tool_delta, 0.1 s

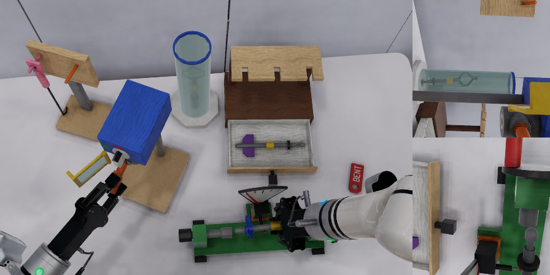R 127 798 171, -33 93 15, 14 21 -97, 16. L -152 711 217, 60 -3 80, -9 -99 4, 32. Camera 914, 0 92 39, 100 0 0

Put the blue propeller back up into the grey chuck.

R465482482503496483485 L500500500500500500489
